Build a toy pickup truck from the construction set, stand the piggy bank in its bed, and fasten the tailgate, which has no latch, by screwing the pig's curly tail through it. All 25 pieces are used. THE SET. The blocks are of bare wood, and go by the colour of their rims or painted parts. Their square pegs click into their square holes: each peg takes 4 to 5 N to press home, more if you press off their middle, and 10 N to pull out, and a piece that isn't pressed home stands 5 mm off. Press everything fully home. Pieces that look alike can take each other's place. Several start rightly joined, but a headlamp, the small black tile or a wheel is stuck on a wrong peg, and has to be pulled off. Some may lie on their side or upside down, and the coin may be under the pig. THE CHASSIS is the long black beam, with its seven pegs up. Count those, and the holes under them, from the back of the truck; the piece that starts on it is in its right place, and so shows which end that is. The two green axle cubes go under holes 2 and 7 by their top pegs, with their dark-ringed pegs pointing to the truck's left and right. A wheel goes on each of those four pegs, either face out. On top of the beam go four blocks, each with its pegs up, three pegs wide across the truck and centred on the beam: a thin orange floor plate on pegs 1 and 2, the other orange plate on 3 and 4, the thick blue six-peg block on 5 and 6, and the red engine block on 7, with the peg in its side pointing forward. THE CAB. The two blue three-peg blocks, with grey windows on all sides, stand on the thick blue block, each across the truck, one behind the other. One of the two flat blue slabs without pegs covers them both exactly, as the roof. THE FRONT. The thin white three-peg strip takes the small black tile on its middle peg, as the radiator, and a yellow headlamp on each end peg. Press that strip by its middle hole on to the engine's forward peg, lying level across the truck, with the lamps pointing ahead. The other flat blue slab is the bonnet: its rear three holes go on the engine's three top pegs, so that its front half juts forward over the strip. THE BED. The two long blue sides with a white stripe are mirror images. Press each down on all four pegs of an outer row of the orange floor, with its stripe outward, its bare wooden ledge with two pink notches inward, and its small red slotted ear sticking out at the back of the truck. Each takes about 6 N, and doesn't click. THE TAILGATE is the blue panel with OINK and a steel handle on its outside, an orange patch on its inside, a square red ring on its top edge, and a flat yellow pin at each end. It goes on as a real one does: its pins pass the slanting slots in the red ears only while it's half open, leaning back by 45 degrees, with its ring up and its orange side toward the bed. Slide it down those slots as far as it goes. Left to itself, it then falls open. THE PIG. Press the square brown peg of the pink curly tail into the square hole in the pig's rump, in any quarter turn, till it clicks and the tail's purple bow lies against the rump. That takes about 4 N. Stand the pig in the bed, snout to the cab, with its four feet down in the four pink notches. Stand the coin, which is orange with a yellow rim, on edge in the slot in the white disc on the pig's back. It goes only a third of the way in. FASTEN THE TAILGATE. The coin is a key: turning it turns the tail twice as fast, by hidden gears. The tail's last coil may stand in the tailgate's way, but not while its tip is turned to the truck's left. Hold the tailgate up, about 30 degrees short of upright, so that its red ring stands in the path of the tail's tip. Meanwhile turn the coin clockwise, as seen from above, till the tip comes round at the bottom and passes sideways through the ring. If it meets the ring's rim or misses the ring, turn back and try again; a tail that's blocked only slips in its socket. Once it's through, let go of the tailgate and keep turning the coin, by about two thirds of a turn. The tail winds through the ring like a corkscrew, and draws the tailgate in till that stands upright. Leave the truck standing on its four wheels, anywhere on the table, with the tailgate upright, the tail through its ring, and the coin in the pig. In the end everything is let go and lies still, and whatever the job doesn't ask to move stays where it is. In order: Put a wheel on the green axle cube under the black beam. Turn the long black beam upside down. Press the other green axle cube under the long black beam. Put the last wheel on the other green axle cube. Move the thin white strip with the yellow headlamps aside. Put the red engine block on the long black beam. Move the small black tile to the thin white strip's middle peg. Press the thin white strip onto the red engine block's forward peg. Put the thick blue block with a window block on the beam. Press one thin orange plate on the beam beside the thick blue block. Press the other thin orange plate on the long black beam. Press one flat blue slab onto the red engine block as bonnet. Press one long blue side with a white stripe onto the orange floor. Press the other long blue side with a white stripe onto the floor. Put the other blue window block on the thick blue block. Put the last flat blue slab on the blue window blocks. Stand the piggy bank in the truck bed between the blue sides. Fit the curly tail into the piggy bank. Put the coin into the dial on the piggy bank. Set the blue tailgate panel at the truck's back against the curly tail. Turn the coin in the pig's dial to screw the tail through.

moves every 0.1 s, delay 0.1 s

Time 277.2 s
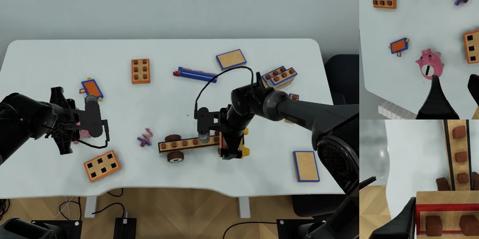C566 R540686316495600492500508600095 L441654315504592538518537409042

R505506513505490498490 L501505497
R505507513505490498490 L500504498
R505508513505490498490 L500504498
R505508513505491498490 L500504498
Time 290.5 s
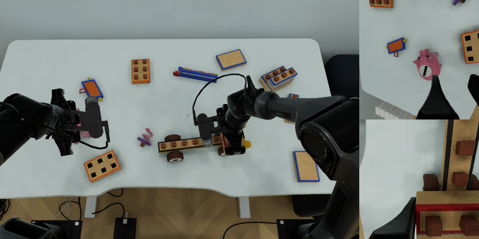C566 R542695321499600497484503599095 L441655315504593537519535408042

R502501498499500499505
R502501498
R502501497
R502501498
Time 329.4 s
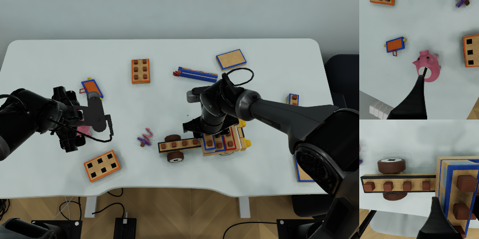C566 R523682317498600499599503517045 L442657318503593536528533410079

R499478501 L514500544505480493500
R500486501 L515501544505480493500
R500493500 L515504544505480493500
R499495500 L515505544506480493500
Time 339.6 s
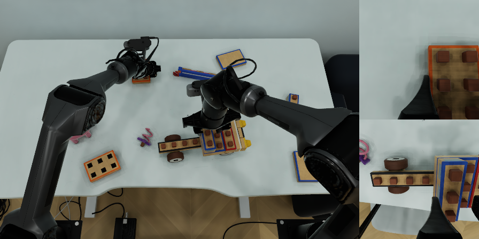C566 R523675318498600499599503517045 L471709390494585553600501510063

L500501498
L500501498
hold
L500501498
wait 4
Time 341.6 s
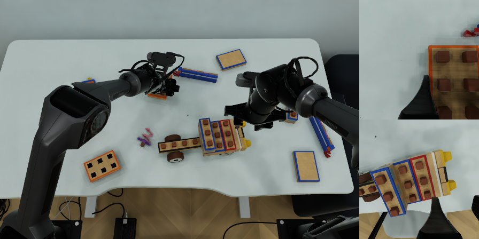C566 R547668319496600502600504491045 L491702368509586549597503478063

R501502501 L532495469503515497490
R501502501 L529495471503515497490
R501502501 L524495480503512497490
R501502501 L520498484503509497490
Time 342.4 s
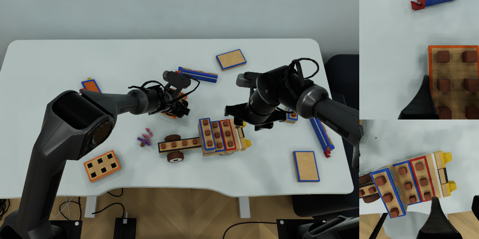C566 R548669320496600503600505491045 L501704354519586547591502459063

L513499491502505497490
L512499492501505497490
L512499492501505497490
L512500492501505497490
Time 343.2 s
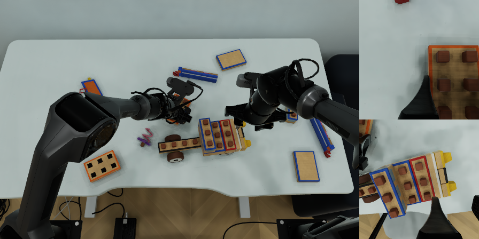C566 R548669319496600503600505491045 L503706350522586546589501454063

L507497498501502498490
L508497498501502498490
L507498498501502498490
L507498498501502498490
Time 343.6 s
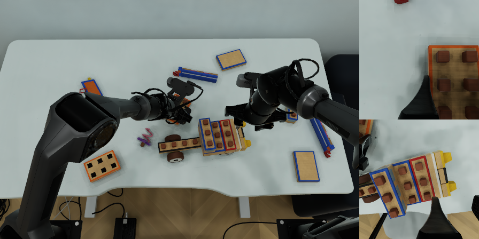C566 R548669319496600503600505491045 L503706350522586546589501454063

L507498498501502498490
L507498497500503498490
L507498497500503498490
L507498497500503498490
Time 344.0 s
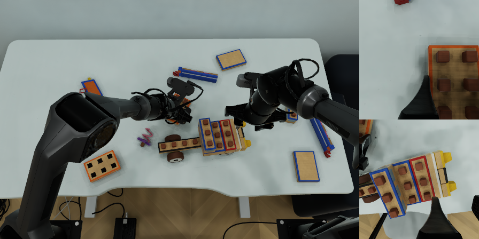C566 R548669319496600503600505491045 L503706350523586546588502453063

L507497498
L507497499
L507497499
L507497499
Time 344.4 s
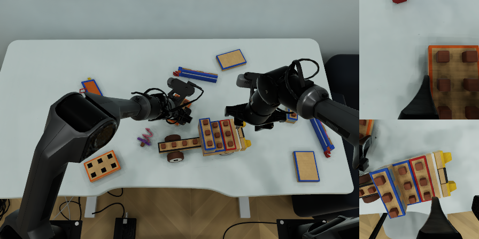C566 R548669319496600503600505491045 L503706350523586546588502453063

L507497499501501497490
L506497499501501497490
L506497499
L507497499501502498490
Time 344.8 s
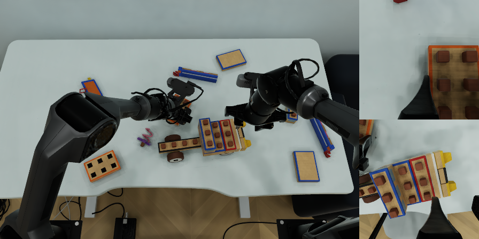C566 R548669319496600503600505491045 L503706350523586546589501454063

L507497499501502498490
L507497499501502498490
L507497499501502498490
L507497499501502498490
L507497499501502498490
L506497499501502498490
L505497499
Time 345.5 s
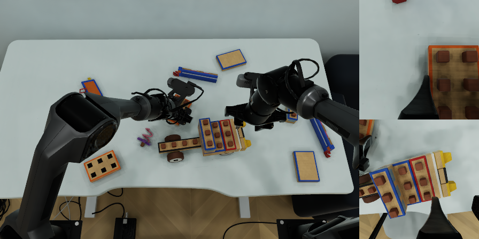C566 R548669319496600503600505491045 L504706350524586546588501453063

L503498500
L502499500
hold
L500502500
L500505500
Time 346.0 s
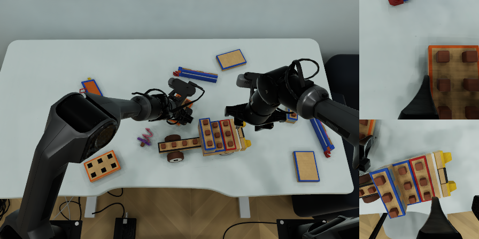C566 R548669319496600503600505491045 L504706350524585546588501453063

L499508499500500500490
L498509498
L498511498
L500512499500500500490
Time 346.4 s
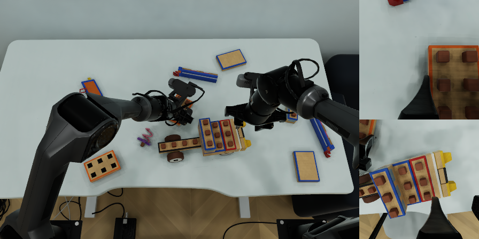C566 R548669319496600503600505491045 L504707350524585547588501453063

L500511499
L500507499
L501504499
L501503499
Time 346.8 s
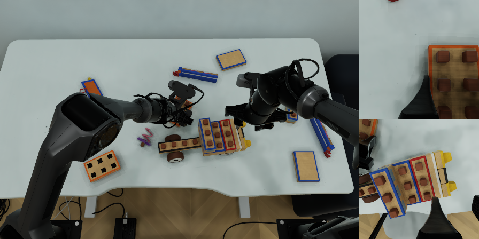C566 R548669319496600503600505491045 L504709350525585547588501453063

L500503499
L500503498
L500502499
L500502499
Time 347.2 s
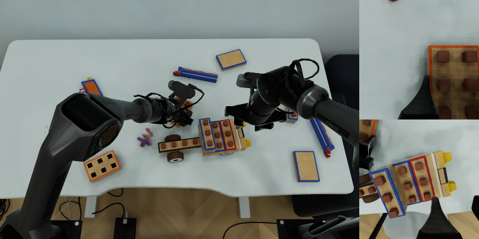C566 R548669319496600503600505491045 L504709350525585547588501453063

L500503498
L500503499
L500502499
L500503498
L500503498
L500503499
L500503498
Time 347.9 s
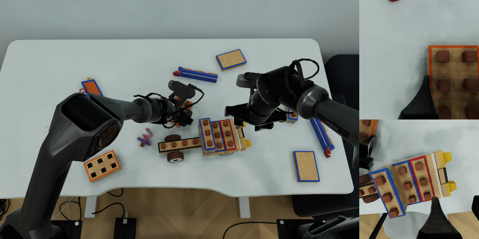C566 R548669319496600503600505491045 L504709350525585547588501453063

L500503498
L500503498
L500503498
L500503498
L500502499
L500502499
L500502499
L500502499
L500502499
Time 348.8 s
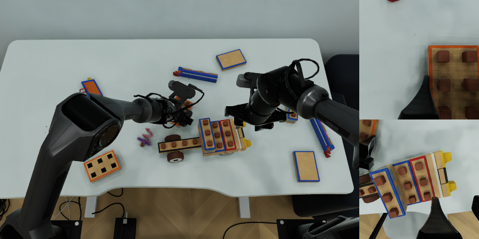C566 R548669319496600503600505491045 L505709350525585547588501452063

L500502499
L500502499
L500502499500500500516
L500502499500500500516
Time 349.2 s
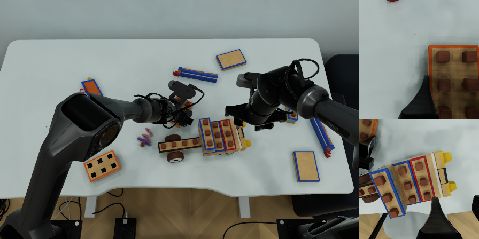C566 R548669319496600503600505491045 L505709350525585547588501453064

L500502499500500500514
hold
hold
hold
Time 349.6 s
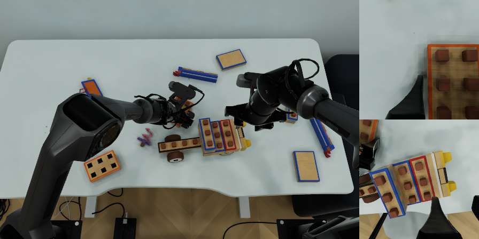C566 R548669319496600503600505491045 L505710350525585547588500453077

hold
hold
hold
hold
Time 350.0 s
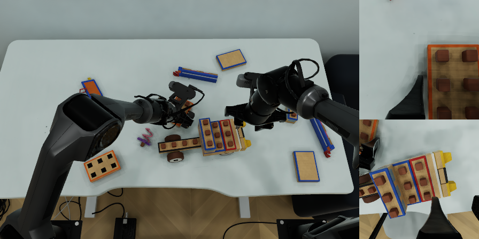C566 R548669319496600503600505491045 L505710350525585547588501452077

hold
L496488493
L492477486
L484468489501498500500
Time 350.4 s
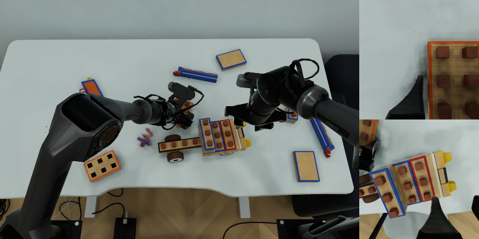C566 R548669319496600503600505491045 L503708347524585546588501452077

L479462496502496500500
L478467502502495500500
R494495507500495500540 L470472507502492501500
R487490514500490499540 L462475511501489501500
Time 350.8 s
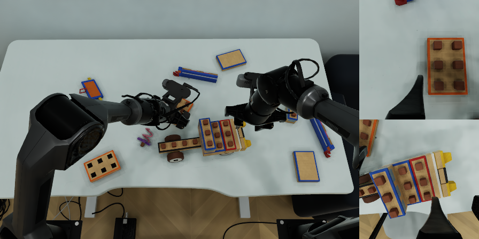C566 R547669320495600504600505492059 L499697345525584548588500453077

R483487518500487499540 L459476512501488502500
R480493517499485498520 L457476512501488502500
R479500516498483498508 L456477511501488502500
R479504515497484498500 L457478509501488502500
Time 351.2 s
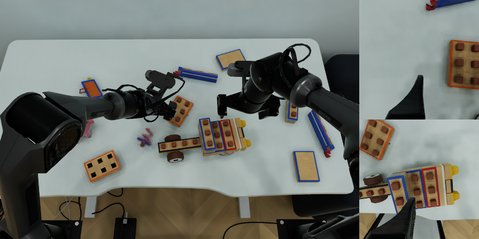C566 R543665327495600505600505504098 L489691349520583552593501463077

R479506515498483498500 L456479507500488501500
R478507515498483498500 L455479506500487501500
R477508515498484498500 L456480504500488501500
R477510514498484498500 L455481502500487501500
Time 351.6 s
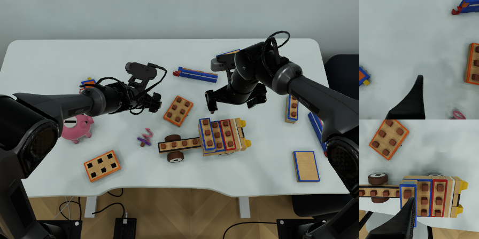C566 R536667334495600504597504524099 L475683351512583555597502475077

R477511513498484498500 L454481500500487501500
R477511512498484499500 L456482499500488502500
R477513511499483499500 L456482497500487502500
R476514511499483499500 L455482494499487501500
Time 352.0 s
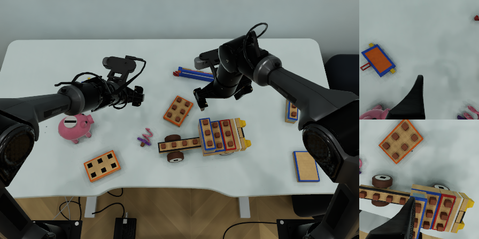C566 R529670339495600503592503540099 L462677351505582556599503487077

R476514510499484499500 L456483493499487501500
R476516509498484498500 L455484491499487500500
R476517508498483498500 L455484488499487500500
R477517507498484498500 L457485487499487500500
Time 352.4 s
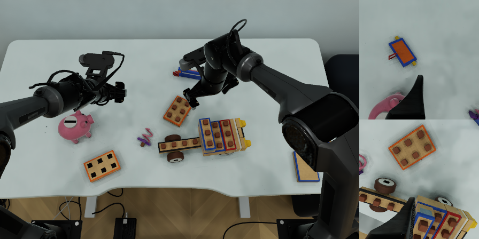C566 R522675343496600502583502555099 L449671349498582557600503500077

R477518506499484499500 L458485485498487500500
R476520506499483499500 L458485482498487500500
R476520505499484499500 L459486481498487500500
R474524504498482499500 L472491486498491500500
